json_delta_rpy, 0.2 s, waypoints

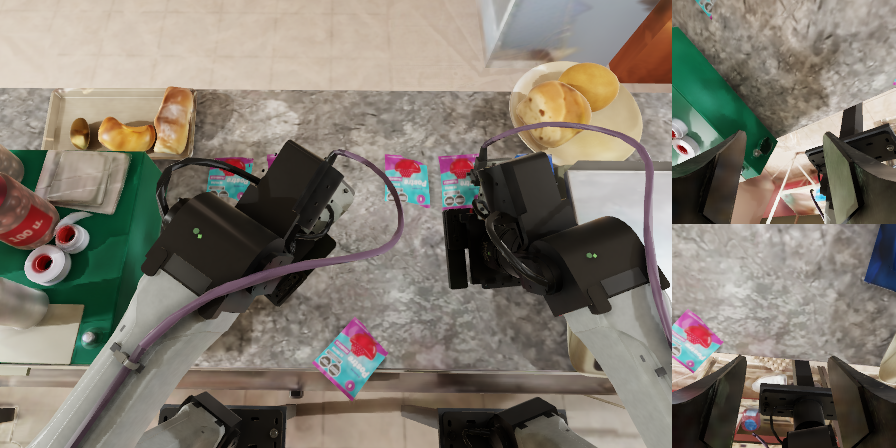R 230 -156 206, 39 3 -92, 11 -99 1, 66. L 225 146 259, 41 6 -91, -61 -73 -32, 63. Camera 60 40 800, 36 1 -93, 1 -100 -1

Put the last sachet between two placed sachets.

{"right": {"position": {"x": 15.3, "y": -52.9, "z": 60.7}, "rotation": {"roll": 1.9, "pitch": -1.4, "yaw": -1.1}}, "left": {"position": {"x": -27.4, "y": -40.0, "z": -31.2}, "rotation": {"roll": 9.5, "pitch": -6.0, "yaw": -13.1}, "grip": 0.74}}
